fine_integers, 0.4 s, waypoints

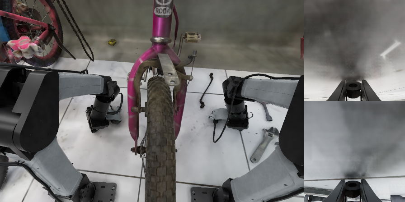R 262 -361 17, -21 -50 -84, 95 -31 -5, 18. L 231 268 15, -34 45 -83, -86 -50 8, 18. Camera 57 -5 564, 50 4 -86, 4 -100 -2
26184,-36143,1671,22289,16320,-6939,1785,23090,26774,1480,-24171,14242,7981,1789

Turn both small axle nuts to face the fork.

26218,-36185,1751,21972,16112,-7001,1167,24158,26910,1750,-23763,14012,7603,1218
